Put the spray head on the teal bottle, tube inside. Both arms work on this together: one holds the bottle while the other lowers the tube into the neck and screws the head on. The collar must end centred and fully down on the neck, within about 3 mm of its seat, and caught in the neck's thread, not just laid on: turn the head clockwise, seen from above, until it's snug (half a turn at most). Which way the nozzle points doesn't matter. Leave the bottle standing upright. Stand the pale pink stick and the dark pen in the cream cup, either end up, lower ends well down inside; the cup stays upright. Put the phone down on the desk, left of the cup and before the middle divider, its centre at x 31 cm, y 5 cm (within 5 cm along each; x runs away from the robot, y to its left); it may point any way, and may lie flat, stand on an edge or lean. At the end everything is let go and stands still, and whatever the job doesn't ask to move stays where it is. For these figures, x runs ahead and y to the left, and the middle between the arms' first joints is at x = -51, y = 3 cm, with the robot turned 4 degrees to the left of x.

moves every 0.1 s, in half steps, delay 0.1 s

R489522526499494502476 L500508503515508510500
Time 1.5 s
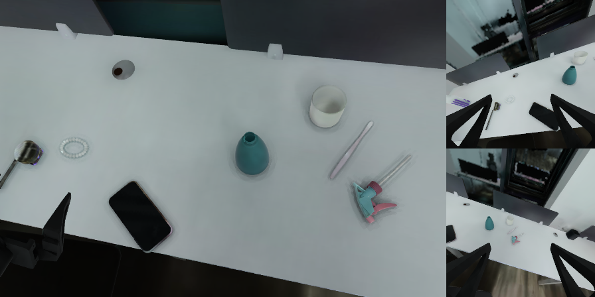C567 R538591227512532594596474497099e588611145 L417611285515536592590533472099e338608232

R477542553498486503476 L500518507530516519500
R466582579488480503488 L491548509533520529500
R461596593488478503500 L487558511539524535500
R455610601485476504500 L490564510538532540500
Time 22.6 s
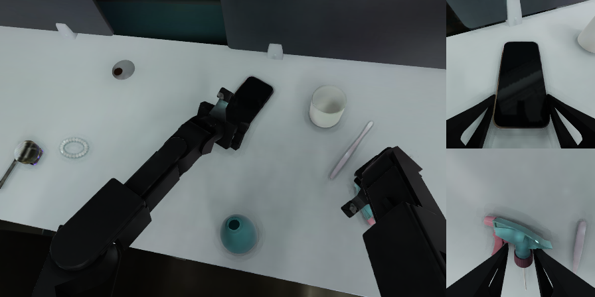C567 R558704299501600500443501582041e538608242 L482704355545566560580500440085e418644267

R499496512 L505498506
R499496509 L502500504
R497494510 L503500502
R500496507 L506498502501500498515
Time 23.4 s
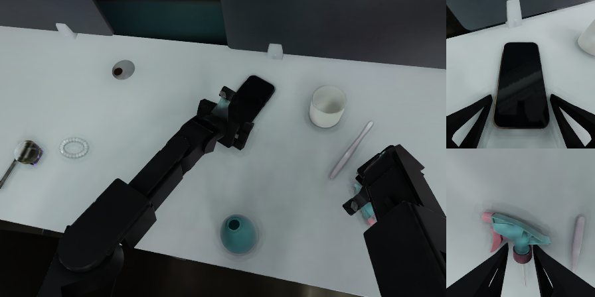C567 R559703300502600501443500582041e538609243 L483704356545566561581500441098e421645267

L504496501
L506498499
L503498500
hold
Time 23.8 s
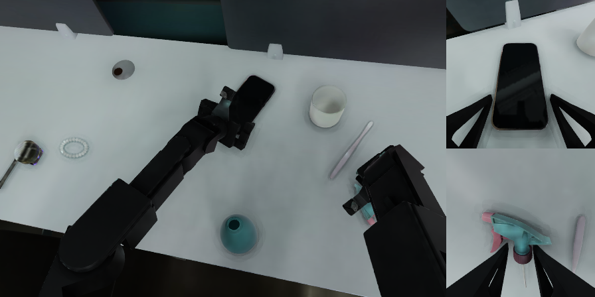C567 R559703300502600501443500582041e538609243 L483704356545565561580500441098e421645267

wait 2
L496482492500502497500
L492464487
R498500499500500500460 L488448465501518491500
R500500500500500500460 L486440451504530483500
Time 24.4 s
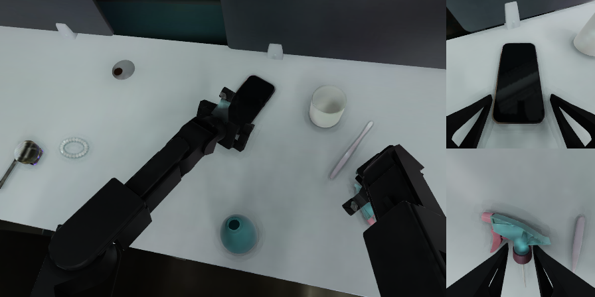C567 R558703301502600501443500582035e538609243 L483701354547565560579500439098e415643267

R500500497500500500471 L481456420505546476500
R501500498500500500471 L483472400504556471500
R500500497499500502471 L479482389505562469500
L474490388505564469500
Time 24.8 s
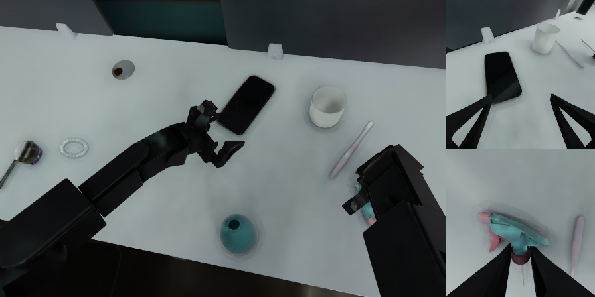C567 R558703301502600501443500582030e538609243 L480691338576551541552491415098e393640268

L466502390502564470500
L464500398503560468500
L460494415505556469500
L457494420505554469500
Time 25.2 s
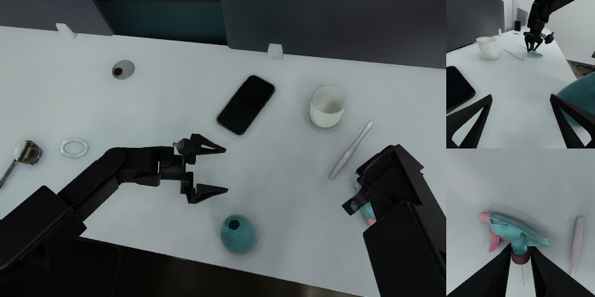C567 R558703301501600501443500582030e538609243 L476688311596528494497488401098e384645266

L466494427504550471500
L484494420502550470500
L504494432499540470500
L511496444499530474500
